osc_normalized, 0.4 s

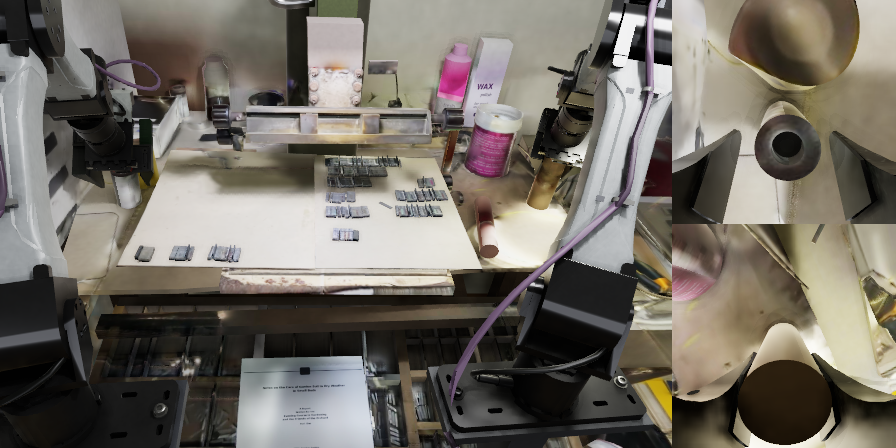R 491 -494 84, 57 -30 -77, -47 -88 0, 44. L 524 318 50, 62 2 -79, 4 -100 0, 78. Camera -252 25 544, 78 -11 -61, -10 -99 5

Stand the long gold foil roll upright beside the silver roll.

[-0.017, 0.018, 0.215, 0.100, -0.031, 0.014, 1.00, -0.072, 0.000, 0.119, -0.003, 0.000, 0.000, -0.80]
